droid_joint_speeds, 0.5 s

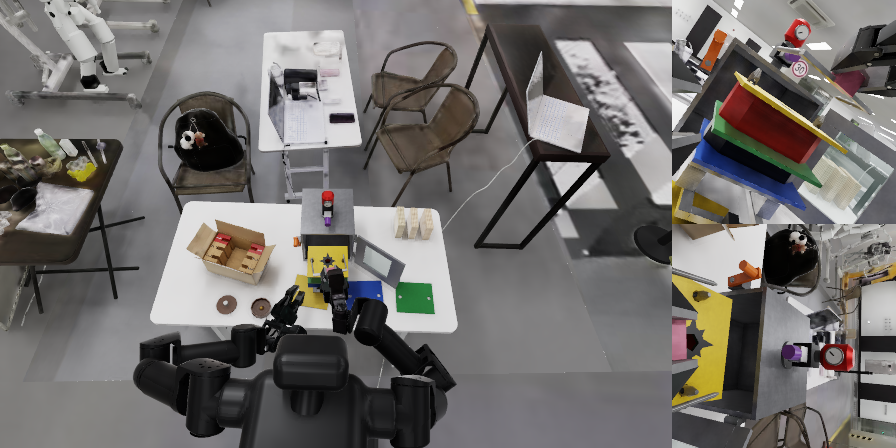R joints -20 -26 39 -135 -61 48 -63, 451 -19 254, 90 22 -37, 24 -97 1, 30. L joints -32 56 -84 -120 -1 24 48, 418 97 134, 93 -38 -2, -23 -52 -82, 31. Camera -106 -48 1380, 56 2 -83, 6 -100 2

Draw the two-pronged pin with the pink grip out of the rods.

[-0.32, -0.22, -0.15, 0.26, -0.13, 0.05, 0.71, 0.83, -0.09, -0.42, -0.14, -0.14, -0.23, 0.95, -0.08, 0.77]
